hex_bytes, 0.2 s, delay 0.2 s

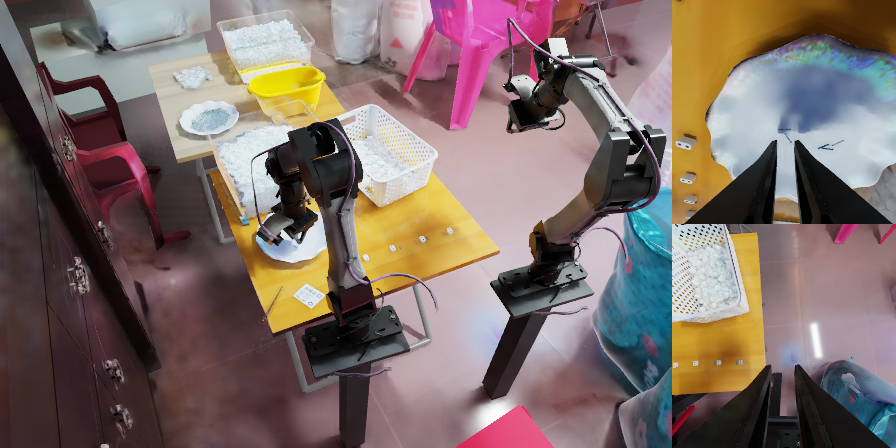R 419 732 1015, -17 87 45, 94 1 34, 23. L -103 961 877, 1 100 -1, -71 1 70, 17. Camera 991, 0 72 69, 100 1 0

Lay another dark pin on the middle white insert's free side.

800800800800800800BDE800800800800800800D0D
